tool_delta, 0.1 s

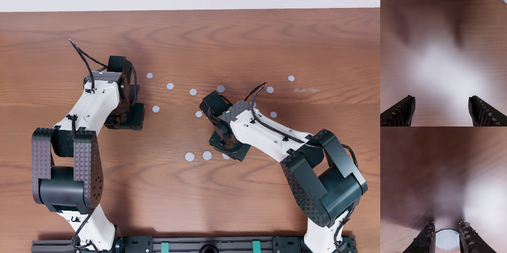R 79 893 243, 2 100 -1, 86 -2 -51, 22. L -202 852 306, 0 100 -2, 100 0 -7, 38. Camera 906, -4 94 33, 100 4 0

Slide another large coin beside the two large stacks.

R486504497500499502499 L500500500500500500501
